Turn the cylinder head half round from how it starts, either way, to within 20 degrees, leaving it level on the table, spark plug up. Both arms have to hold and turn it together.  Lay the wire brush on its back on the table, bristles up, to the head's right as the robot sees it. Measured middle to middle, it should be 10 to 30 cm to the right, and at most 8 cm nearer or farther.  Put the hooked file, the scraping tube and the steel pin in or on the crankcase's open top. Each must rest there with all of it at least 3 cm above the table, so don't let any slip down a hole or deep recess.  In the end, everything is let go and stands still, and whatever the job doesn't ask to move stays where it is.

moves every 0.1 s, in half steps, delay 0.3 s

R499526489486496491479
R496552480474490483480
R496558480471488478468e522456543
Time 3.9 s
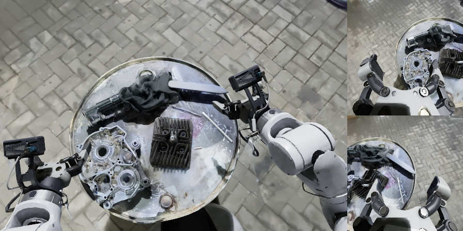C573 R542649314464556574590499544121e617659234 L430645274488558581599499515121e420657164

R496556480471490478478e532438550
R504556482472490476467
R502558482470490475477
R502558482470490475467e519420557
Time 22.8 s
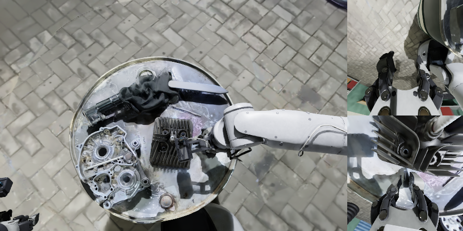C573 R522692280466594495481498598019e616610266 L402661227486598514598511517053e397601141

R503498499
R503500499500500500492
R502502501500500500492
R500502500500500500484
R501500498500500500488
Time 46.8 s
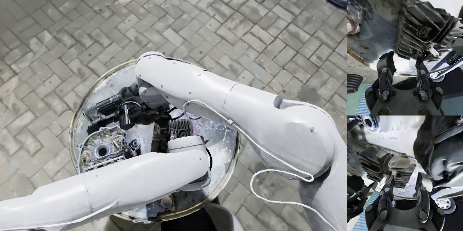C573 R492681301501599488482512597056e551589268 L508681269498599514481485597053e440594231

R498514499 L497512501
R498514499 L499512502
R498514499 L497514501
R498510499e503516505 L497510501
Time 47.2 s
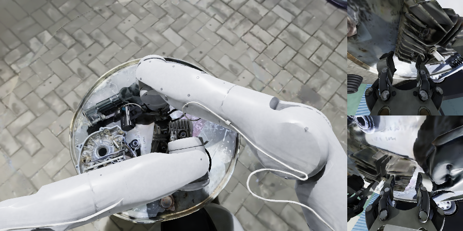C573 R492684301501599488482512597056e550591268 L508683269498599514481485597053e441593232

R500506500500500500460e505512504 L500504500500498500460
R499502497498502499460 L499502502500498500460
R500500500500500500460 L500502500500500500460
R496500494499500502463 L502500501501502498463
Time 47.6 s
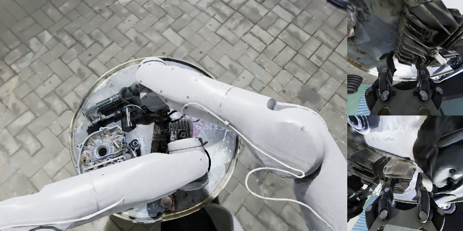C573 R492685301502599488481512597050e550593268 L508685269497599514480485597046e441594232

R496500494499500502463 L502500501501502498463
R496500494498500499463 L502500501500502500463
R496500494
R496500494
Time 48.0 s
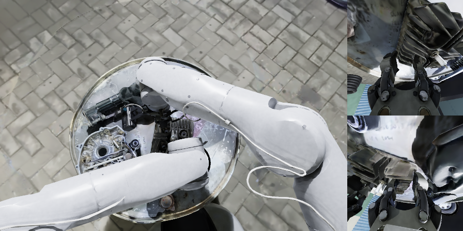C573 R492685302502599488482512598037e551593268 L507685269498599514480486597037e441594232

R496500494
R496500494
R496500494
R495500496
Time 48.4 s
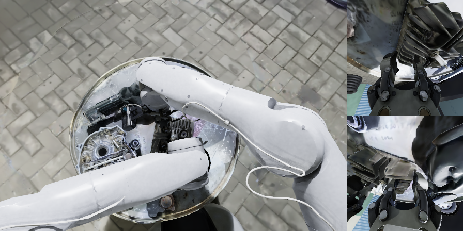C573 R492685302502599488483512598037e550593268 L507685269497599514480486597037e441594232

R495500496
R496500494
R500492494 L501492498
R502484494499502502490 L502484494501504498490
R509478492499510502490 L499480489503512499490
R515476492500518500490 L496478486502520501490
R524484491500530500490 L493484483502530501490
